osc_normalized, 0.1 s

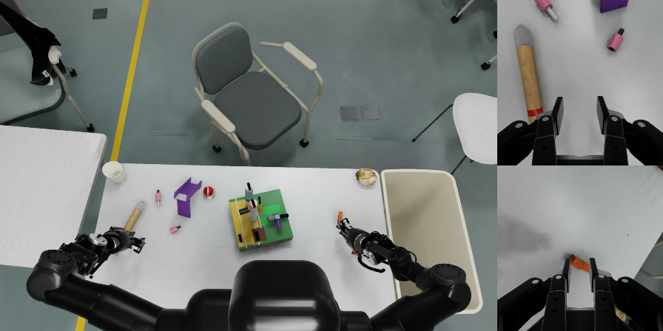R 359 -300 72, 47 21 -86, 72 48 50, 25. L 279 453 110, 31 -16 -94, -47 -88 0, 42. Camera 28 29 1372, 41 3 -91, 6 -100 0

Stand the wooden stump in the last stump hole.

[0.000, -0.007, -0.002, 0.018, -0.003, -0.009, 0.42, -0.003, 0.031, -0.021, 0.012, 0.013, 0.012, 0.01]
